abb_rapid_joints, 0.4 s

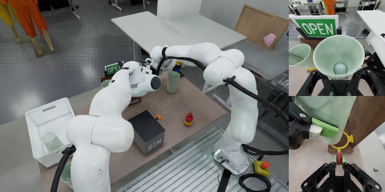R joints 27 23 -20 -105 59 122 -108, 634 -165 95, 5 63 -77, 100 -9 -1, 17. L joints -33 24 -14 -97 78 140 -100, 630 -78 190, 82 -1 -57, 3 -100 6, 78. Camera -182 337 982, 59 -38 -72, -54 -84 1
T_ROB_R: MoveAbsJ [27.5,23.0,-19.9,-105.1,58.7,122.1,-108.4], vmax, fine, tool0;
T_ROB_R: g_MoveTo 17.0;
T_ROB_L: MoveAbsJ [-32.5,24.2,-13.8,-96.9,78.5,139.7,-100.5], vmax, fine, tool0;
T_ROB_L: g_MoveTo 77.5;

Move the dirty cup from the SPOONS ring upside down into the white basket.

T_ROB_R: g_MoveTo 0.1;
T_ROB_L: MoveAbsJ [-24.2,13.8,-19.3,-107.1,52.5,147.3,-87.5], vmax, fine, tool0;
T_ROB_L: g_MoveTo 37.5;
